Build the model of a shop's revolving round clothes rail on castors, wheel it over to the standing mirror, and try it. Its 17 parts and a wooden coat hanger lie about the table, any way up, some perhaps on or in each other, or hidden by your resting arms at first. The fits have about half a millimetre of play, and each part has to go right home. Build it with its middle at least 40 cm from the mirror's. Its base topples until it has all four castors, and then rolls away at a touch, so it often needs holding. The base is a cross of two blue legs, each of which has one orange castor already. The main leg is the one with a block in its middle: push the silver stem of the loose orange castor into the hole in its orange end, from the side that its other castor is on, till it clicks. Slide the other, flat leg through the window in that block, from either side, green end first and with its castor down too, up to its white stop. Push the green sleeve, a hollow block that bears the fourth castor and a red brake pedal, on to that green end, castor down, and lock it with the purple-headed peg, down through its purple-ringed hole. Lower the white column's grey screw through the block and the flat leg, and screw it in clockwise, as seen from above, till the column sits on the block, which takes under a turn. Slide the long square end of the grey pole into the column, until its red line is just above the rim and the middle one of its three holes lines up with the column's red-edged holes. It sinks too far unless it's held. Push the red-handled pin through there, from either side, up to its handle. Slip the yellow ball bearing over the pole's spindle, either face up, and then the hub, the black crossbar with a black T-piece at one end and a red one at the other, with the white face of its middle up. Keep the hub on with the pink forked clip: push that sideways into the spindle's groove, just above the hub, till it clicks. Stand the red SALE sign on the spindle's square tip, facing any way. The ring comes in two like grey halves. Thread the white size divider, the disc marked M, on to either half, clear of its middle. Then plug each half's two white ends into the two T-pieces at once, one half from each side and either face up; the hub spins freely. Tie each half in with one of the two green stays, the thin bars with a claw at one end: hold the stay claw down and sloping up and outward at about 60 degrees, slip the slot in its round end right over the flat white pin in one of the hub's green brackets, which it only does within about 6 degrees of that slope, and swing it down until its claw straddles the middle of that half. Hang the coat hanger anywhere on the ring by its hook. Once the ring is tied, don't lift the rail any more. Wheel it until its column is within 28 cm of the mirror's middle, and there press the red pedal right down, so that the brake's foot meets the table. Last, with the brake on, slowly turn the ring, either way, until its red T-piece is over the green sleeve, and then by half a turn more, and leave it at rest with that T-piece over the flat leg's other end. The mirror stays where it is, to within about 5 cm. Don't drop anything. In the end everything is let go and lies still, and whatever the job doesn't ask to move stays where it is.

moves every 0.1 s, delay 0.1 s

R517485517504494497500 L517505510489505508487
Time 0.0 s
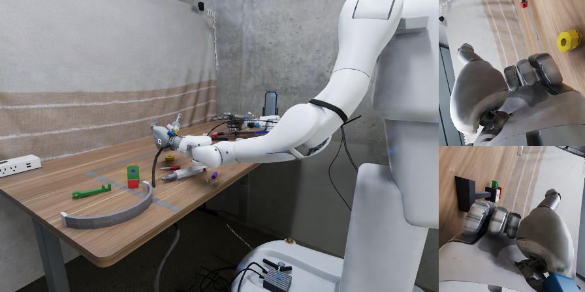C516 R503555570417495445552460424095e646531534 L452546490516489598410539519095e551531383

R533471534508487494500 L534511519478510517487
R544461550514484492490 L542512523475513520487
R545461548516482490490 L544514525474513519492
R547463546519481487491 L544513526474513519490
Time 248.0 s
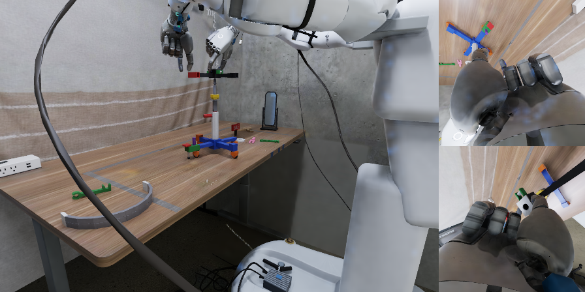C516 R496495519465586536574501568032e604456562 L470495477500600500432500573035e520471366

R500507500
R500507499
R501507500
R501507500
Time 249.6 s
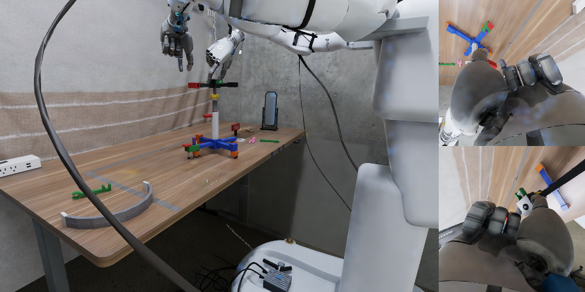C516 R496505519465586536574502568032e605462563 L470495477500600500432500573035e520471366

R500509500
R500508500
R501509500
R501509500
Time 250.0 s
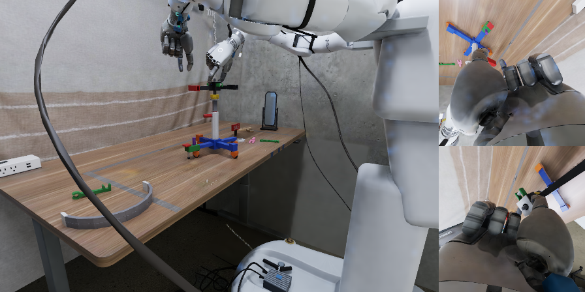C516 R496507519465586536574502568032e606463563 L470495477500600500432500573035e520471366

R501509500
R501508500
R500509500
R500508500
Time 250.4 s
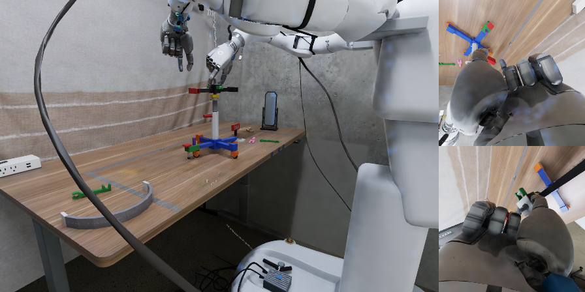C516 R496510519465586536574502568032e606464563 L470495477500600500432500573035e520471366

R501506500
R501503500
hold
hold
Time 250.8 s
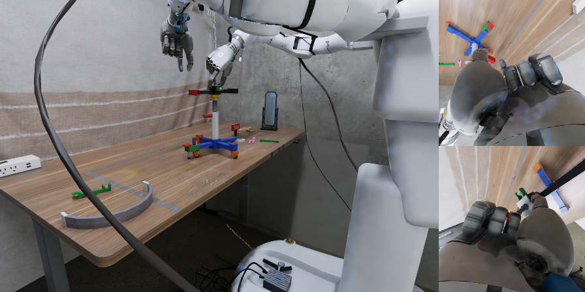C516 R496511519465586536574502568032e606465563 L470495477500600500432500573035e520471366

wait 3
R500501500500500500520
R500501500500500500520
R500501500500500500517
hold
R501502500
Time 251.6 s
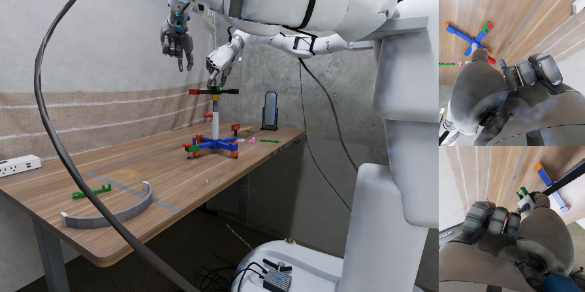C516 R496511519465586536574502568046e606465563 L470495477500600500432500573035e520471366

R501502500
R501502500
R501502500
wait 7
R504490499
R507478498
R507466503
R505459508499501502500
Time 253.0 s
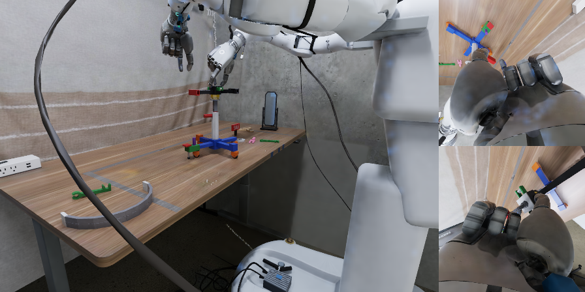C516 R498508518466587536574501568046e607463563 L470495477500600500432500573035e520471366

R502458521496505501500
R500460531494508500500
R499468546490513499496 Le499507502
R499474554486517498500 Le499508503
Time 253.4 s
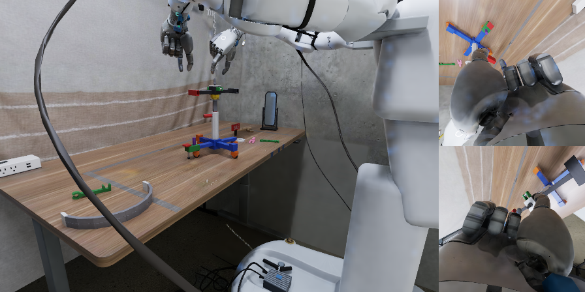C516 R500494526469590531578506562046e610458565 L470495477500600500432500573035e520472366

R506491562484521497500
R512503562482522497500
R520522557481522496495
R525532552481521496495
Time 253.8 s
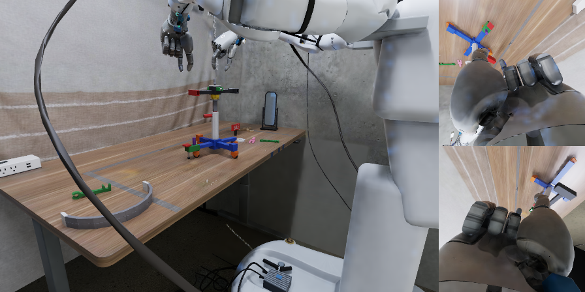C516 R504492548480597515593514535044e620459568 L470495477501600500432500573035e519473367

R530542543483519495500
R532547537484518496500
R533553529486515496500 L505503513
R535556526487514496500 L511505525e492512517
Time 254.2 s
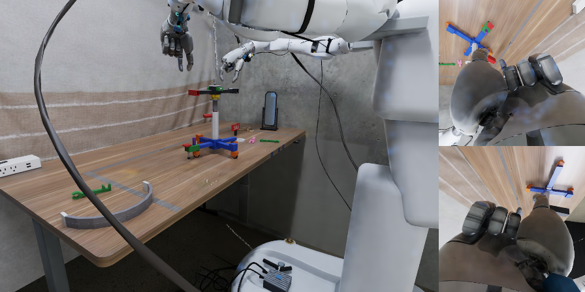C516 R516510567486599494599514503040e638468570 L470495478500600500431500573035e519475369

R535557521487513496495 L517506532e491513521
R535559519488513496495e531518495 L517505533500501501500
R535560516489512496500e527518494 L516506531
R535559513489511497500 L518506532500502500500
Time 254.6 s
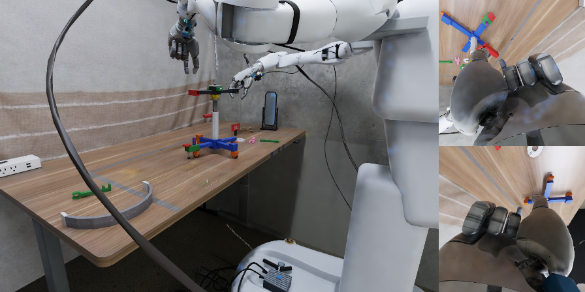C516 R528529573487597481599510486035e649473569 L475498489499600500431500573035e516478375

R535559511490510497500 L516508529
R535561511491510497500 L514509526
R534558507492509497500 L513511522499501500500
R532556505492507497500 L512512519
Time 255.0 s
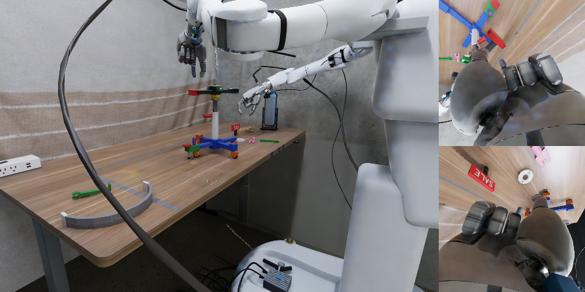C516 R540552578486595470596505471035e657478567 L480501500499600499432500574035e514481383

R529551502493506497500 L512513517
R526548501495506498500 L511513515
R514528498497503499500 L507509509e499499503
R505511498 L504505503e499497499
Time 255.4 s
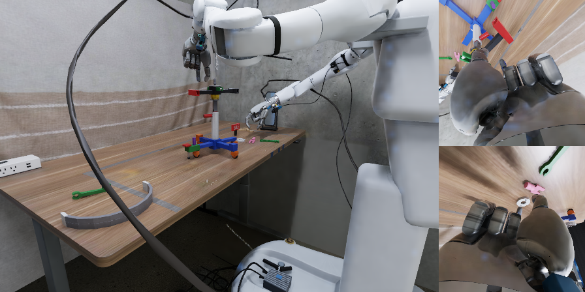C516 R551570579486592464593500463035e659483566 L484505506499600499433500574034e513483387

R497499499
R497497500
R497497500
R497497500
R497497501
R497497501
R497498500
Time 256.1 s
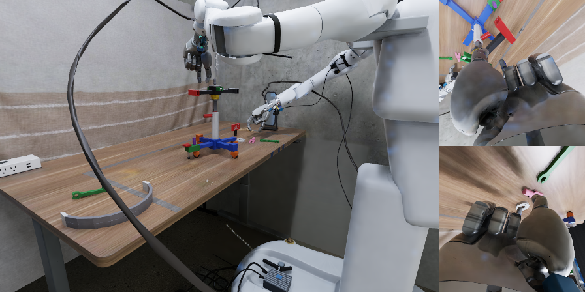C516 R552572579487592464593499463035e659484566 L485506507499600499433500574034e513482387

R497498500
R497498500
R497498500
R497498500
R497498500
R498498501
R499498501
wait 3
R497509496 L498509500
R495517492501499501500 L497517499501501500500
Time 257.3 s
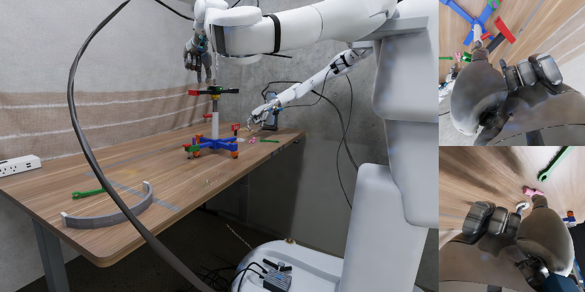C516 R551572579486592464593500463035e658484566 L485506507499600499433500574034e513483387

R498517491 L498518498
R500516493 L499517498
R500515495 L499514499500501499500
R500515494 L499514498
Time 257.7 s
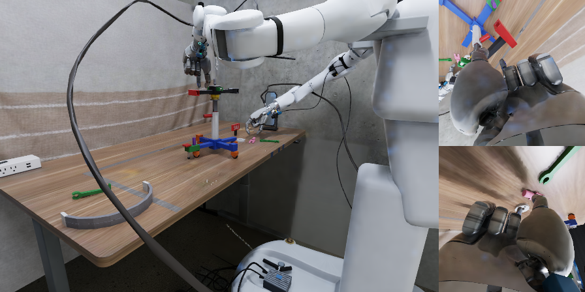C516 R550577576485592464593501464035e656487565 L484511507499600500434499575034e514485385

R501511496 L499510498
R501509497 L500508499
R501509497 L500508500
R501511496 L500509499
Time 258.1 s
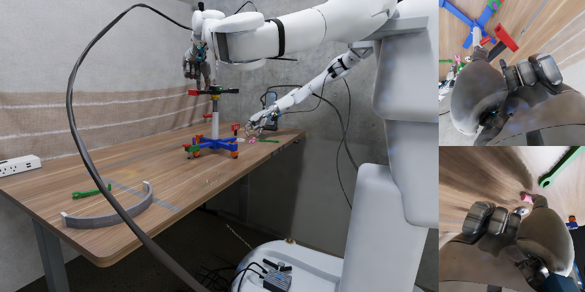C516 R549580575485592464593501464035e655488565 L484515506500600500434500575034e514486385

R501511496 L500510499
R501509497 L500509499
R501507498500500499492 L500506499
R502505499500500499492 L500503499
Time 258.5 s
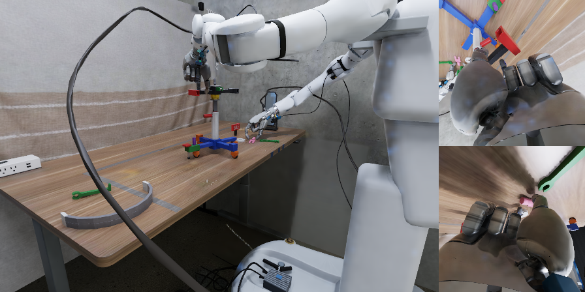C516 R549583574485592464593501464032e655490565 L484517506500600500434500575034e515487384

R502504499500500499490 L499502500500500500467
R502505499500500499493 L499502500500500500467
R502504499500500500479 L500502499500500500494
R502504499500500500482 L500502499500500500494
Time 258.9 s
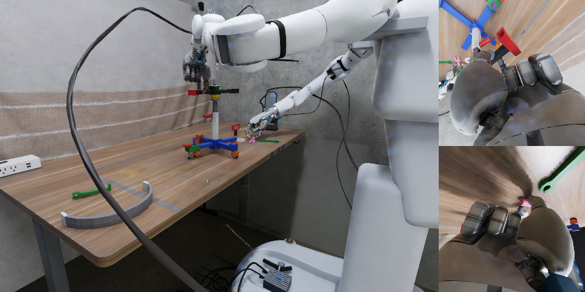C516 R549583574485592464593501464016e654490565 L484517506500600501434499575009e515487384

R503503499500499499489 L500502499499500500494
R502503499500499499489
R502503499500500499489
R502503499
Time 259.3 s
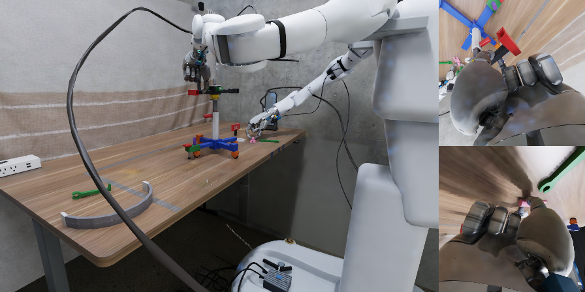C516 R549583574485592464593501464013e654490565 L484517506500600500434499575009e515487384

R502503500
R503503500
R503503500
R503503500
R503503500
R503503500
R503503500
R502503500
R502503500
R502503500
R502503500
R502503500
R499487500 L502500498500495500494
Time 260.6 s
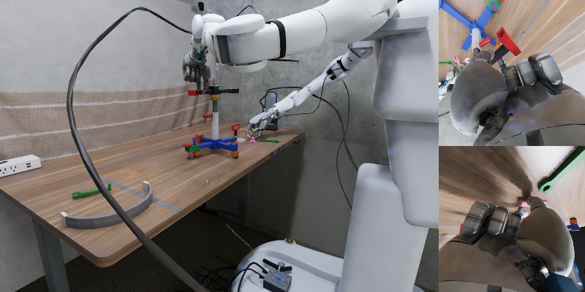C516 R548583574485592464593501464013e655490565 L483517506499600500434500575009e515487384

R497471501 L504499496500490500494
R488451502 L507499496500489500494
R480440504500500503490 L508499496501489500494
R473433504500500503490 L509499497501489500494
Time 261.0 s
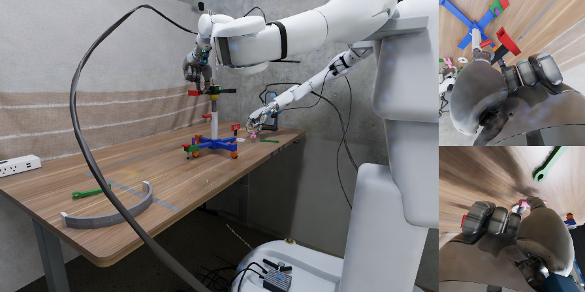C516 R548573574488592463593498464013e658484566 L484517505499600499424500565009e515488384

R471430504 L510499497500489500494
R468426502501501503490 L510499498500489499494
R468425501501501504490 L511499498501489499494
R468426499501501503490 L508499500501494500494
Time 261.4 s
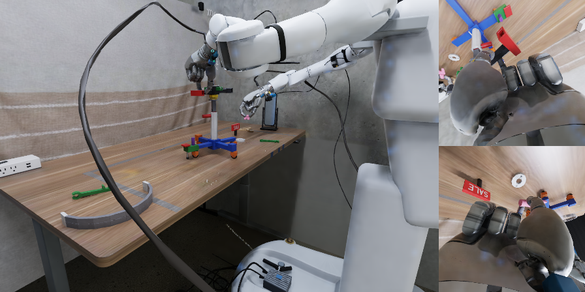C516 R539549574487592462593497462013e659477567 L486517502499600499414500551009e515489386

R468426499 L506499502
R468425496500500503490 L502499501e497492499
R466425494500500504490e484496504 Le497491498
R466427492500501504490e480498504
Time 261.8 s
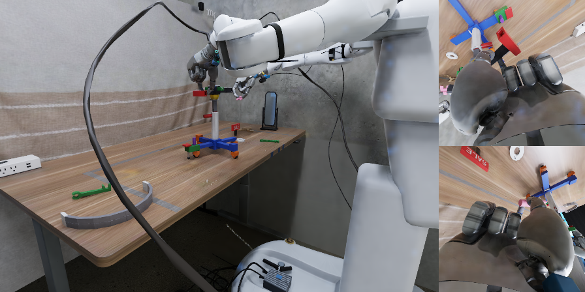C516 R528524574487592462592497460013e655472568 L488518503499600500412499548009e515489387

R466428488499501504490
R466431484499501502490
R465428482499501503490
R464434474499501504490
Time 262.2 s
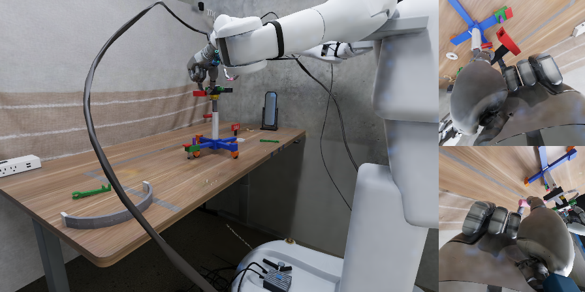C516 R516500570486591461591496458013e646470570 L488518502499600500412499548009e514487386

R465442469499502503490
R471465458499502502490 Le498493499
R475481452498502503490e478504498 Le498492499
R485506453e489512498
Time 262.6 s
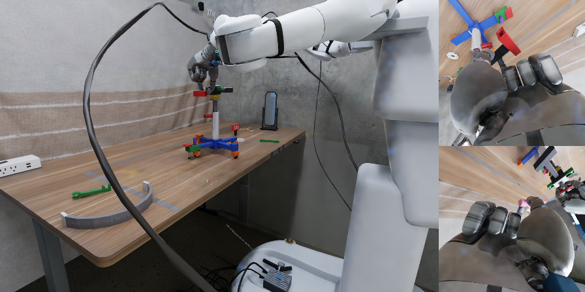C516 R504484558482590460588497453013e635468571 L488518503500600500412500548009e514487386

R492521456498501502490
R500532465
R505535471
R507534479
